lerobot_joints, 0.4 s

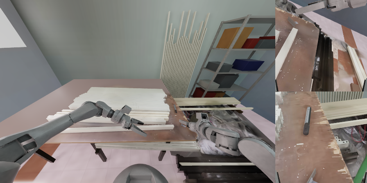R joints -88 -37 24 -138 70 -49 -40, 459 -398 83, 73 -16 -67, -21 -98 0, 119. L joints 26 59 42 -111 -50 36 -56, 371 -16 132, -13 -87 -47, -91 -8 41, 118. Base. Camera 52 26 652, 84 0 -54, 0 -100 0
{"right_j1.pos": -88.1, "right_j2.pos": -36.7, "right_j3.pos": 23.9, "right_j4.pos": -138.3, "right_j5.pos": 70.0, "right_j6.pos": -48.8, "right_j7.pos": -39.8, "right_grip.pos": 99, "left_j1.pos": 26.0, "left_j2.pos": 58.7, "left_j3.pos": 41.5, "left_j4.pos": -111.0, "left_j5.pos": -49.5, "left_j6.pos": 36.2, "left_j7.pos": -55.6, "left_grip.pos": 99, "forward.pos": 0.0, "left.pos": 0.0, "turn_left.pos": 0.0}

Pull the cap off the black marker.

{"right_j1.pos": -88.1, "right_j2.pos": -36.7, "right_j3.pos": 23.9, "right_j4.pos": -138.2, "right_j5.pos": 70.0, "right_j6.pos": -48.8, "right_j7.pos": -39.8, "right_grip.pos": 99, "left_j1.pos": 26.0, "left_j2.pos": 58.7, "left_j3.pos": 41.5, "left_j4.pos": -111.0, "left_j5.pos": -49.5, "left_j6.pos": 36.2, "left_j7.pos": -55.5, "left_grip.pos": 99, "forward.pos": 19.2, "left.pos": 1.9, "turn_left.pos": 0.2}
